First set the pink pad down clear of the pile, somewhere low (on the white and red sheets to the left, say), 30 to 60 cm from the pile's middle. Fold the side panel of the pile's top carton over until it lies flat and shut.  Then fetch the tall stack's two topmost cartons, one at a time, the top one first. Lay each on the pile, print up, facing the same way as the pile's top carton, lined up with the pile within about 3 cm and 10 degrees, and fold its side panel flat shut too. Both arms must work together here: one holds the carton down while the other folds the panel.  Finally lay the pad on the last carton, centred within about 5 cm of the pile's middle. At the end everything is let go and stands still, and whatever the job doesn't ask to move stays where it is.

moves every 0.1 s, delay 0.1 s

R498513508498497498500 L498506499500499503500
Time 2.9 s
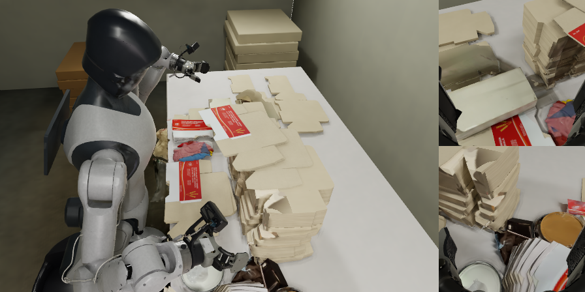C538 R511677377583529548549503413121e411716369 L489669595593524471470502405121e389711581

R496525515496494496500 L496513497500499506500
R496533520497493496500e473509516 L495516496501499507500e475490503
R497524515499496497500e472500506 L496512498501499505500e471486505
R495528515497494497500 L495514497501499506500
R494530519495492495500 L494516496500499507500
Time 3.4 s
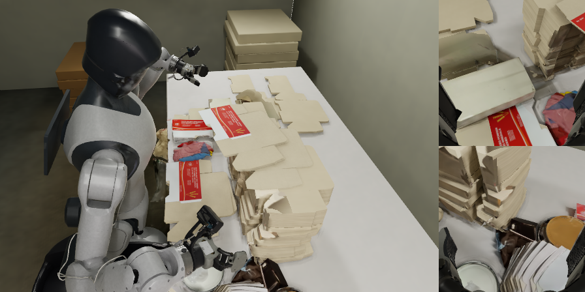C538 R509687383581526553556494417121e403719374 L487675594591532473471500404121e382707582

R494533521495491494500e486509519 L494517496500499508500e477486503
R496520513498494497500e488502509 L496511498500499505500e475482505
R494521514497493496500 L495516496501499507500
R493524519493489492500 L493521495501498510500
R492526517494490497500 L495516496501499507500e483485503
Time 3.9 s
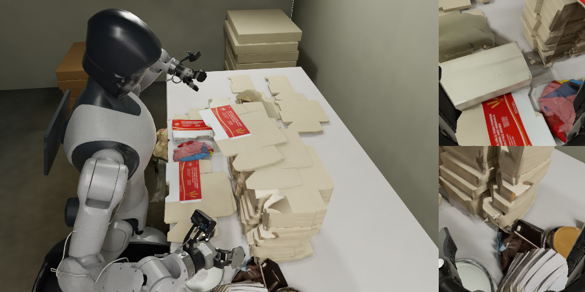C538 R508698391577521561564480426121e395718377 L485682593587542475474496403121e374702583

R490526519492487495460e471447459 L495517495501499507500e480482503
R488527521490485493460 L491524494501498511500
R487522520489484492460e496468475 L491527493501498512500
R488516518490484492460e503478481 L491526494501498512500
R491511515491485491470 L491527493500498512500e486480505
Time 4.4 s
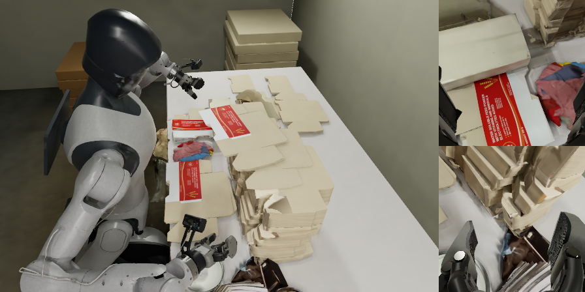C538 R503708399564522573574459447073e385700363 L481693591580556479479494402121e367696584

R491509514491486490483 L491526493500498512500e485476507
R492506514491486489495e510480483 L490528493501498513500
R492505514491486489500e511469476 L491526492501499512500
R489511515490484492500 L491525490501499512500
R490509514490485491500 L491525490501498512500e495478509
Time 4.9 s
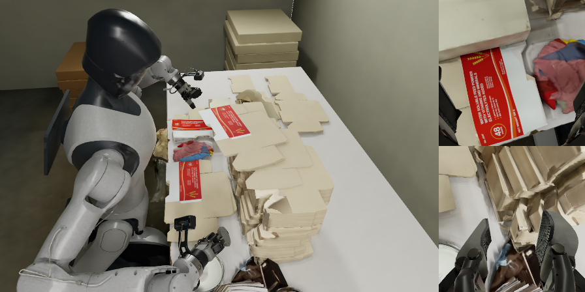C538 R499712406549524584574438475050e390692355 L477705588568572483485490402121e363688586

R491508513490485490500 L491524488500498512500e496474511
R491508514491485490500e517478486 L490524487500499512500
R491509513491485490500e517478487 L491522485500499512500
R490510513490485491500 L491522484501499512500
R491510512490486490500 L492521482501499512500e509475515
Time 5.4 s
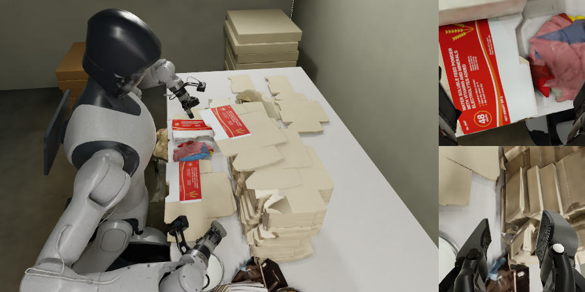C538 R495716412531532590564423505050e397683349 L472717583552584486492488401121e364679591

R491511512491485490500 L492521481501499512500e511472516
R490512512491485490500 L491520480501499512500
R490513510490485490500 L491519479500499512500
R489514510490485490500 L491518477500499512500
R489515510491485490500 L492517475500499512500
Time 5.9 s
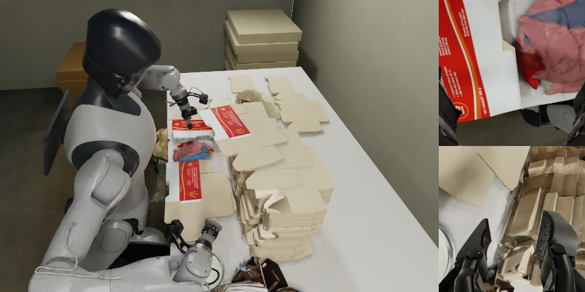C538 R491722416515544589543416534050e405678346 L468726574535593489499489401121e372669599

R489517510491485490500 L492516473500499512500e532477516
R489518509491485490500 L491515473500499512500e536476515
R490516508492486491500 L492514474500500511500
R491514507493488492500 L494511477500500509500
R492512506494490494500 L495509482501500508500
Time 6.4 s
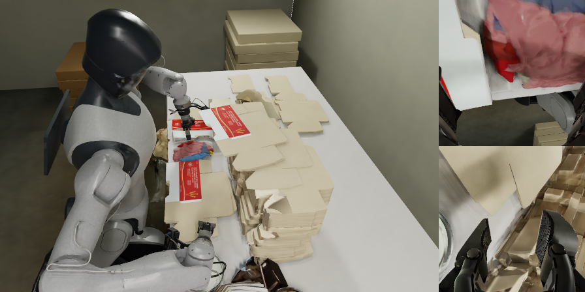C538 R487730420503556583517418555050e411674344 L464733561517598490504489401121e387660605

R495507503497495497500 L497505491501500504500
R496505503497496498500 L498504493500500503500
R497506503497495497500 L497505491500499504500
R496506503497495497500 L497505491500500504500
R497506502498496497500 L498504493500500503500
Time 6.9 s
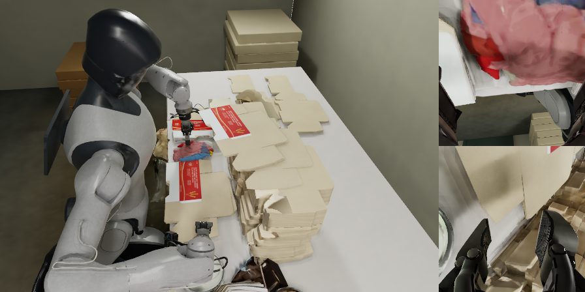C538 R486733421499561579506421561050e414673344 L463735556509599491506490401121e397656607

R497504502498497498500 L498503494500499503500
R497504502498497499500 L498503495
R497503502498497498500 L499503495500500502500
R497503502499497498500 L498503495
R498503502499498498500 L499503496500500502500
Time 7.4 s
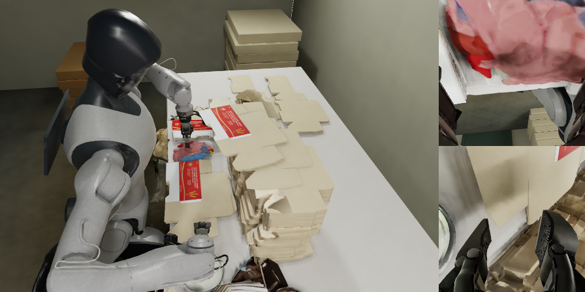C538 R485735422497564577499423564050e415672344 L462736553506599491507490401121e402654607

R499502501 L498502497
R498501501
hold
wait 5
L500502500
L501505500
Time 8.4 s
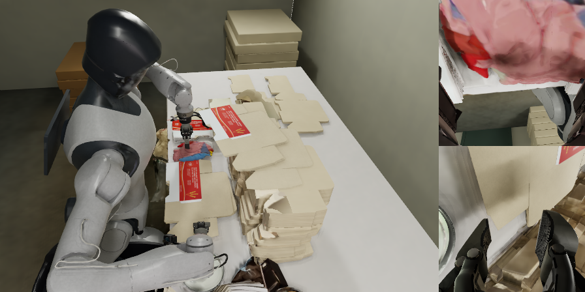C538 R484736422497565576497424565050e415672344 L462737552504599491507491401121e404654607

L501506500
L500506500
L500504500
L500504500
L501505500
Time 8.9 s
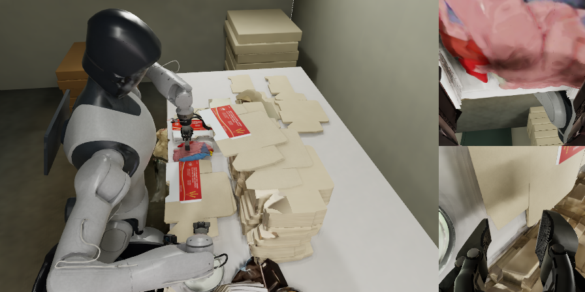C538 R484736422497565576497424565050e415672344 L462740552504599491507491401121e405653607

L500505500500500501500
L500505500
L501504501
L500504501
L500505500
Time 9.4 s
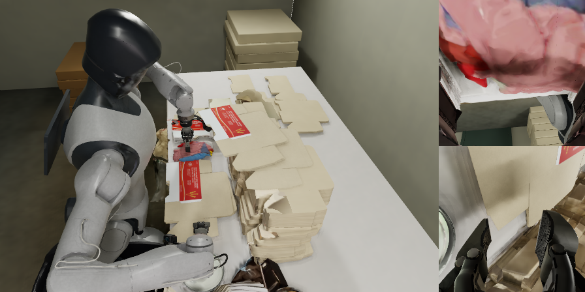C538 R484736422497565576497424565050e415672344 L462742552504600491507491401121e406653607

L500506500
L500505500
L500504500
L500505500
L500506501
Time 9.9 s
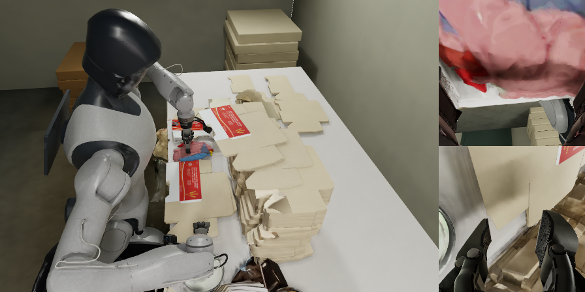C538 R484736422497565576497424565050e415672344 L462744552504600491507491401121e408653607

L499504501
L500504500
L500505500
L500505500
L500504500
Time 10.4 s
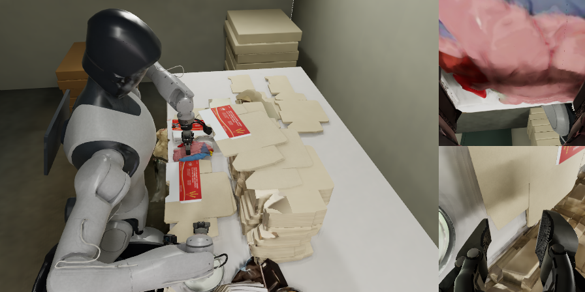C538 R484736422497565576497424565050e415672344 L462746552504600491508491401121e409653607

L500504500
L500505500
L500500500
L500500500
hold
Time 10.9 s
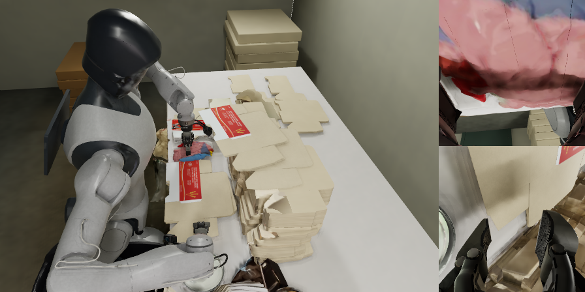C538 R484736422497565576497424565050e415672344 L462748552503600491508491401121e409653607

hold
L500499500500500500460
L500498500500500500460
L500497500500500500460
L499496499500500500460
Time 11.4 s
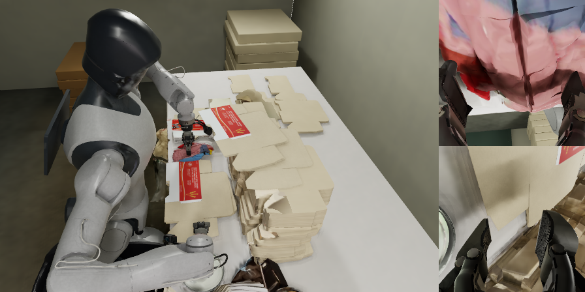C538 R484736422497565576497424565050e415672344 L463747552504600491508491401092e409653607

L499496499500500500460
L499496500500500500460
L499497501500500500460
L497499501500500501460
L498500502500500501460
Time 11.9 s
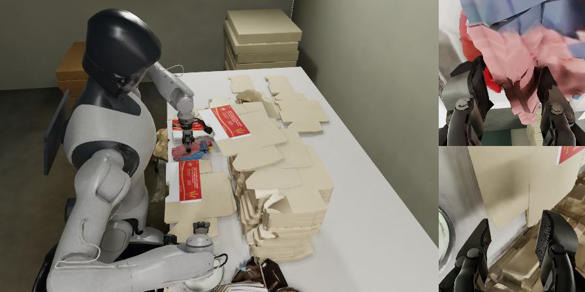C538 R484736422497565576497424565050e415672344 L463745551504599490508490401048e408653607

L498499502500500501460
L498500502501500500460
L499501502501500500460
L500501503501499500460
L500501503501499500460
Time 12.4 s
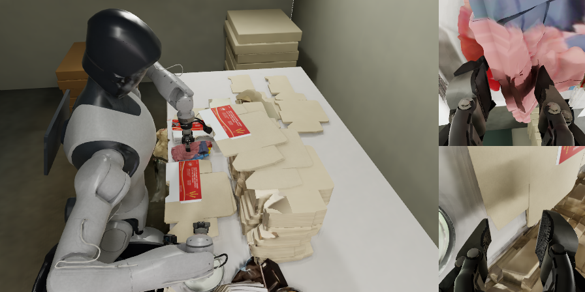C538 R484736422497565576497424565050e415672344 L462744551504599490507490401043e407653607

L499490509501499501460
L498480515502499501490
L500464522503498499462
L500452526504498498468
L502447529505498498471
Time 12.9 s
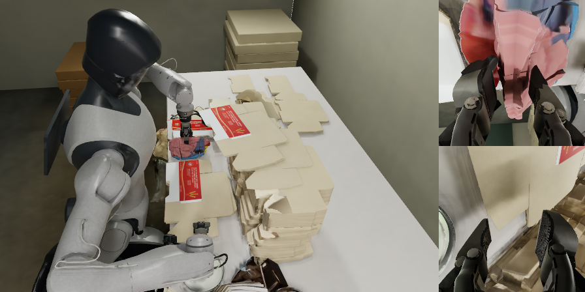C538 R484736422497565576497424565050e415672344 L460735558501600494509494401030e401654607

L504460521502498496472
L505470518501498494472
L499485511
L497494506
L498502501501500502490
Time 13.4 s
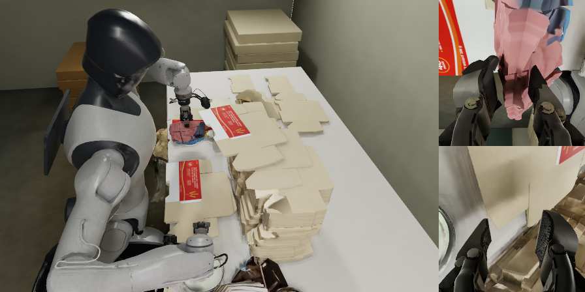C538 R484736422497565576497424565050e415672344 L461720567506600497511497401029e391655606

L499503500502501503490
hold
L500500501
L500501501
L500502501
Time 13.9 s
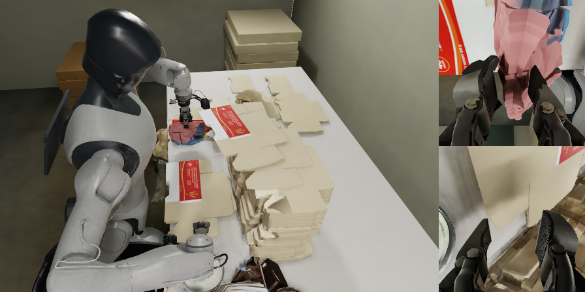C538 R484736422497565576497424565050e415672344 L460721567504600498510498401029e392655606

L500500500
L500500500
hold
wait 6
L498500515
L497501530499499500490
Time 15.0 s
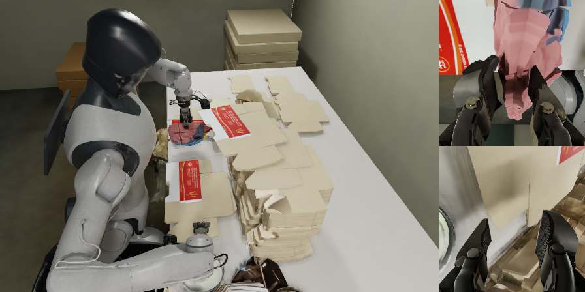C538 R484736422497565576497424565050e415672344 L460722567504600499510499400029e392655606

L496501539499496500490
L497501527500496500490
L496506526
L496510530
L495513537500497501490
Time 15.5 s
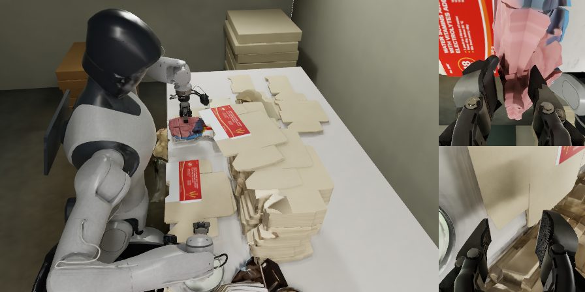C538 R484736422497565576497424565050e415672344 L459723582504600499511498401029e384655605

L496509525
L497513524e493512498
L497519527e493514498
L497521530
L497516522
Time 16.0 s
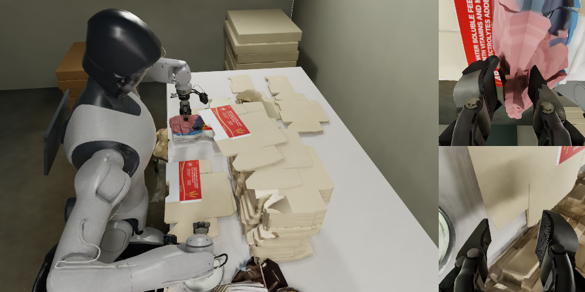C538 R484736422497565576497424565050e415672344 L458730596503600499513499401028e380658604

L496517509
L496517501
L496516499499499501540e500506500
L495516499499499502540e500506500
L493511498499499502532
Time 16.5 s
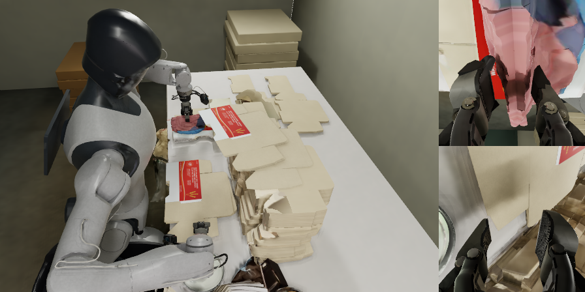C538 R484736422497565576497424565050e415672344 L458735600505600499514499401046e380659603

L498503500499500501512
L499500500
L499498500
L499484500
L500469500
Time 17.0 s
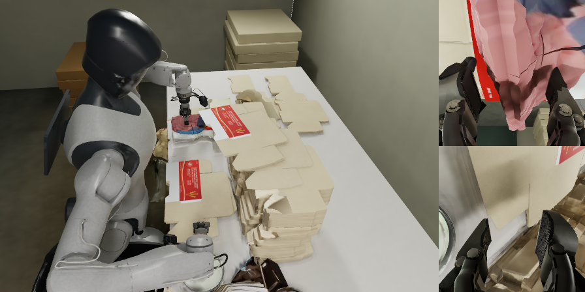C538 R484736422497565576497424565050e415672344 L456736600502600499514498401067e380660603

L503462500
L503476500
L501482491501500495500
L501478480501500491500
L503476480501500490500
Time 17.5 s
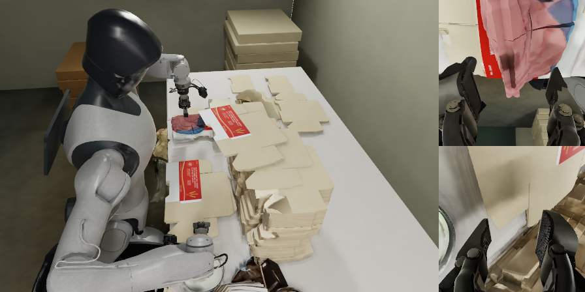C538 R484736422497565576497424565050e415672344 L457722597507600499514498401067e377657602

L501489480495505493460
L498500478488511495460
L496505478486512496460
L496505480487512496463e492517495
L497505480487513496475e495517496
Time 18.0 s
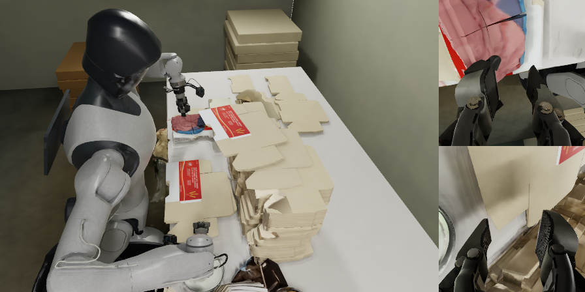C538 R484736422497565576497424565050e415672344 L457719586516597483498483401018e370660599

L498505479487513496490
L497506480489514497500
L496507481490515497500
L496507481491516497500
L495507482492516497500
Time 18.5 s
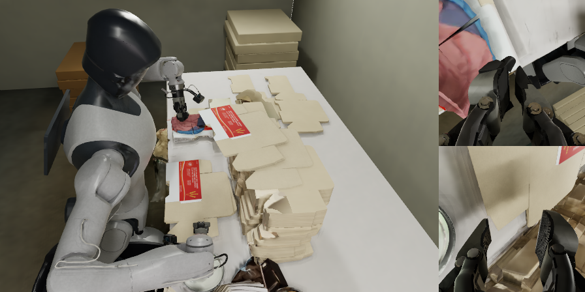C538 R484736422497565576497424565050e415672344 L455722576514591460470465411000e370664599

L495507482493517497500
L495508483494517497500
L495508484496517497500
L495508484496517497500
L495508484496518497500
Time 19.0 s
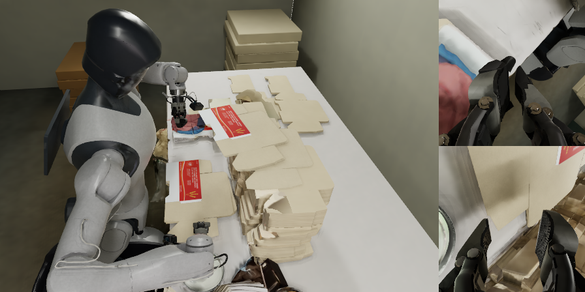C538 R484736422497565576497424565050e415672344 L452726567504586449442460429000e373663600

L495508485497518497500e513492507
L495508485497518497500e514491507
L494509484497518497500
L497509477497518496500
L499509471496517494500
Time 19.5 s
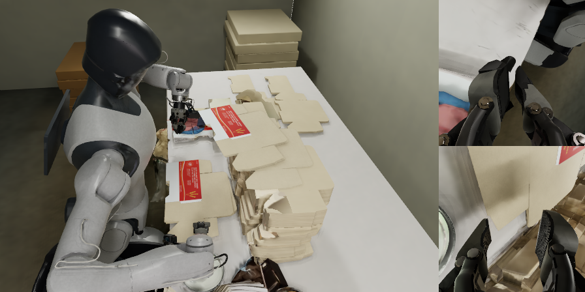C538 R484736422497565576497424565050e415672344 L450730559492583445420462454000e379661603

L504507466496514493500
L506506465496511492500
L506505466496509493500
L507504467496506493500
L510503466496504492500
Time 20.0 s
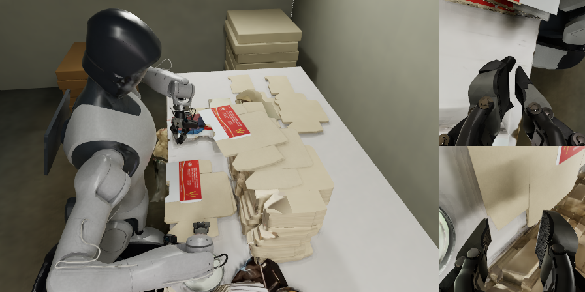C538 R484736422497565576497424565050e415672344 L453733543492581441408471474000e388659606

L511503464496504492500
L506502477498503496500
R501502500 L506502477498501496500
R501504501 L511502471497499493500
R501505500 L510502464496501493500
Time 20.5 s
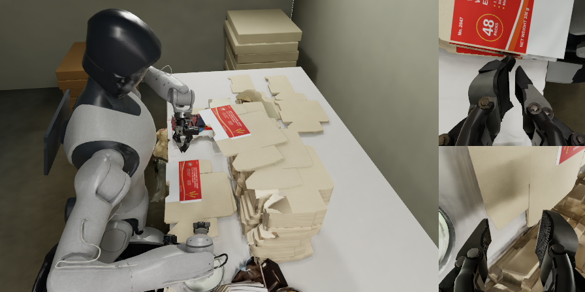C538 R484736422497565576497424565050e416672344 L458734530499579438405481477000e395657607

R500504500 L504502478497501496500
R500504500 L505502478497501496500
R500505500500499501500 L511502471497499494500
R500505500 L509502467497500494500
R501504500 L504502478497500497500
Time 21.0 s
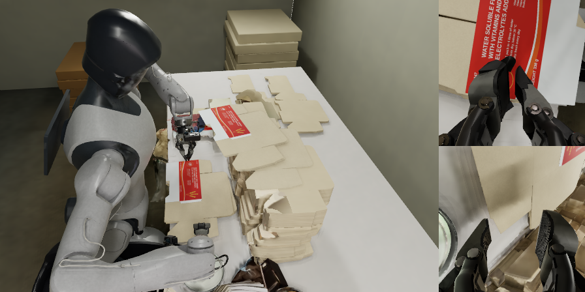C538 R485738422497565576497424565050e417671344 L465734514510574434403492477000e407654607

R500503500 L503503482498500497500
R500503499 L505503483498500496500
R500504499 L503501482498501497500
R501503500 L504501486499500498500e520492496
R501503500 L503501489499500498500e517492496
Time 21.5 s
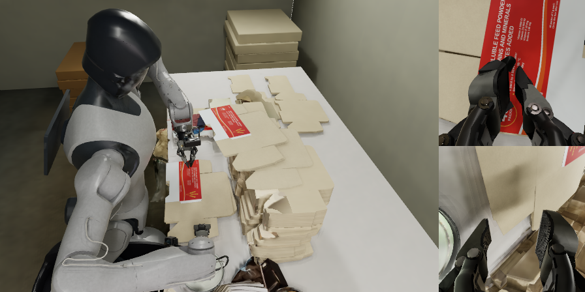C538 R485739422496565576497424565050e418670344 L468735505515571431403498477000e417652606

L501501492
L501500493499500499500
L501500493
R500501500 L501501494499500499500
R500502500 L501500495
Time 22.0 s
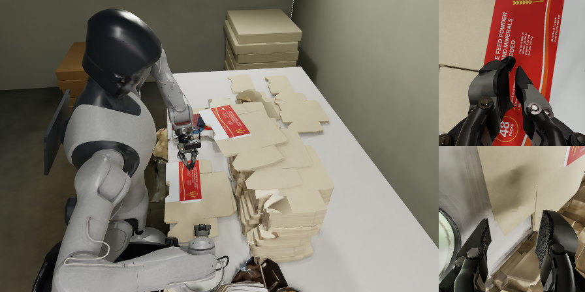C538 R485740423496565576497424565050e419670344 L469735501517570430403500476000e423650604

L502500495499500499500
L501500495
L500501498e506495498
Le504495498
hold
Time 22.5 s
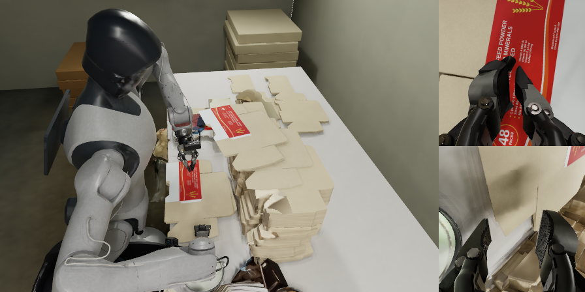C538 R485740423496565576497424565050e419670344 L470735499518569430403501477000e426650603

hold
hold
R499502500 L500502501
R499504500 L499504501500499500500
R498506500 L498506501
R498506501 L497506500500499500500
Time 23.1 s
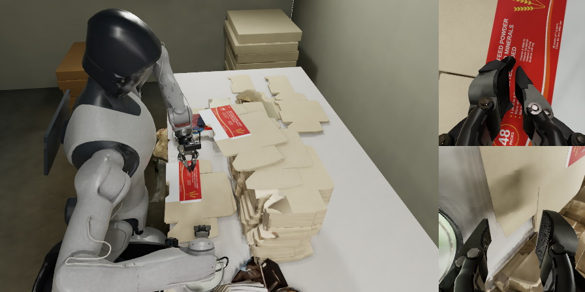C538 R485741423496565576497424565050e419670344 L470736499519569430403501476000e426649603

R498504501 L498505500
R499503500 L497504500
R500504500 L498505500
R500505500 L499506500e507496497
R500505500 L499506500e508495497
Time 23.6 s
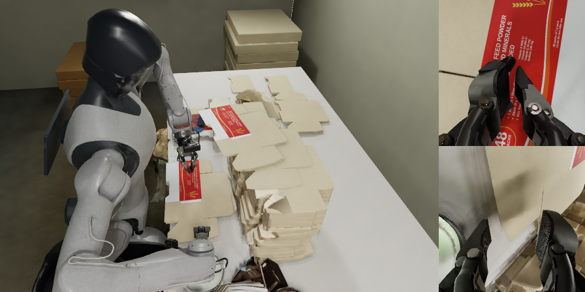C538 R484743423496565576497424565050e420669344 L469738499519568430403502475000e427650603

R500505500 L500505501
R499505499 L500505501
R499505499 L500506501
R500506500 L499506500
R500500500 L500500500
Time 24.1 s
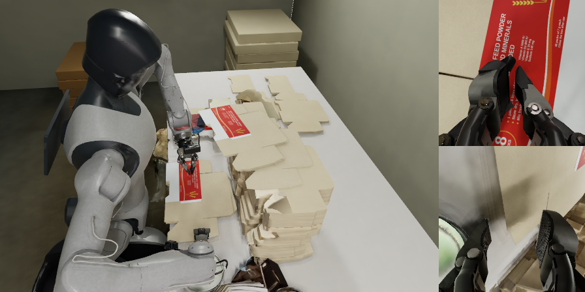C538 R484746423496565576497424565050e422668344 L470740499520568429403502475000e429649602

R500500500 L500500500500500500500
hold
hold
R499499510
R498498520 L500502501
